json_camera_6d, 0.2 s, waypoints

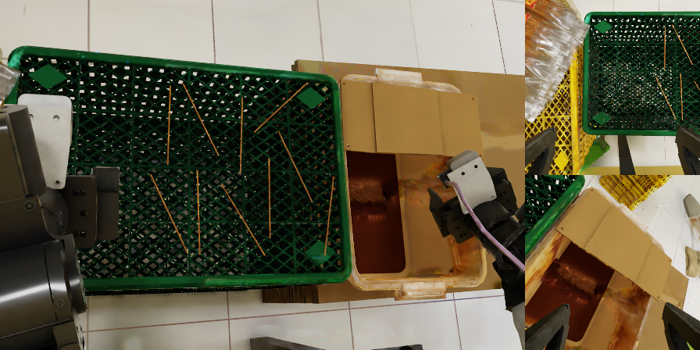R 311 14 830, -17 -51 84, 86 -50 -13, 69. L -219 10 511, -28 -26 92, 96 1 29, 90. Camera 862, 29 -23 -93
{"right": {"position": [0.311, 0.014, 0.830], "rotation": [-0.484, -0.699, -0.526, 0.858, -0.497, -0.130], "gripper": 0.069}, "left": {"position": [-0.219, 0.010, 0.511], "rotation": [0.090, -0.965, -0.247, 0.956, 0.013, 0.295], "gripper": 0.090}}

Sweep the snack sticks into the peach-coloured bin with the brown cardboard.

{"right": {"position": [0.319, -0.009, 0.881], "rotation": [-0.747, -0.360, -0.558, 0.640, -0.617, -0.458], "gripper": 0.061}, "left": {"position": [-0.219, 0.010, 0.511], "rotation": [0.090, -0.965, -0.247, 0.956, 0.013, 0.295], "gripper": 0.090}}
